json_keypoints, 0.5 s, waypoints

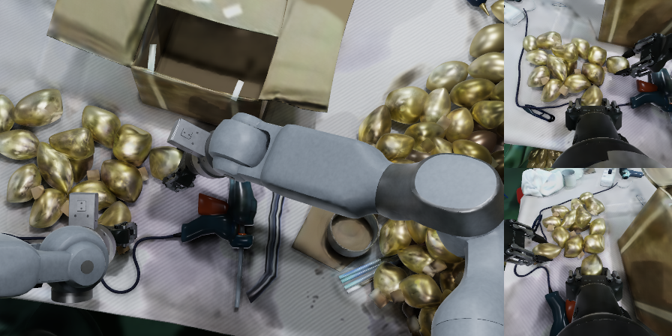R 437 230 16, 9 49 -87, 98 -18 0, 60. L 307 308 19, 37 7 -93, 16 -99 -1, 59. Camera 97 11 1270, 28 5 -96, 18 -98 0
{"right": {"points": [426.4, 171.7, 120.1, 397.6, 237.4, 16.0, 476.2, 223.2, 15.8]}, "left": {"points": [263.0, 300.2, 129.9, 313.5, 269.2, 18.3, 300.6, 347.0, 18.7]}}

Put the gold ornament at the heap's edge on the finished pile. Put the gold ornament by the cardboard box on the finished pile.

{"right": {"points": [426.7, 171.3, 119.2, 390.1, 238.8, 15.1, 485.2, 220.7, 14.9]}, "left": {"points": [262.9, 301.2, 128.0, 314.5, 260.6, 16.4, 299.4, 356.8, 16.9]}}
